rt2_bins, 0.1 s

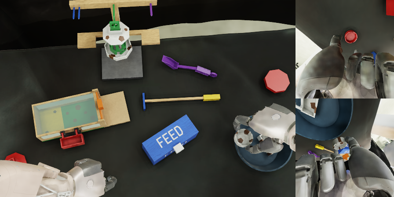R 342 -278 112, -6 24 -97, -97 -26 0, 45, tips -50 -71 201, -48 -128 201, -22 -78 97, -3 -80 91, 16 -86 80. L 284 150 55, 25 7 -96, 26 -96 0, 72, tips -54 57 198, -53 142 199, -25 79 98, -3 80 93, 15 86 83. Camera 169 10 1055, 32 -4 -95, -12 -99 0

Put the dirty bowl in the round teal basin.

0 120 114 120 128 129 125 180 128 128 128 128 128 128 128 128 128 128 128 128 128 128 128 128 128 128 128 128 128 63 128 128 128 128 128 128 128 128 128 128 128 128 128 128 128
